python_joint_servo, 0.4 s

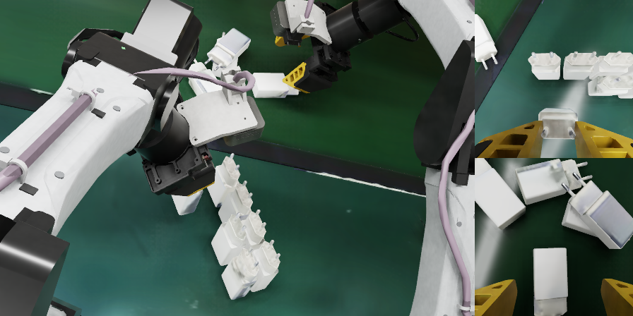R joints 9 140 128 -70 -31 -99, 486 -51 78, 3 54 -84, 94 28 21, 59. L joints -15 65 44 -44 26 43, 229 74 126, 27 -52 -81, -89 -45 -1, 21. Camera -173 159 704, 58 -18 -79, 6 -96 27
right.servo_j([0.149, 2.448, 2.229, -1.225, -0.547, -1.734])
right.gripper.move(0.059)
left.servo_j([-0.260, 1.135, 0.771, -0.760, 0.451, 0.744])
left.gripper.move(0.021)

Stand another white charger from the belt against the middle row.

right.servo_j([0.172, 2.452, 2.108, -1.098, -0.535, -1.711])
right.gripper.move(0.060)
left.servo_j([-0.399, 1.172, 0.736, -0.649, 0.379, 0.593])
left.gripper.move(0.000)
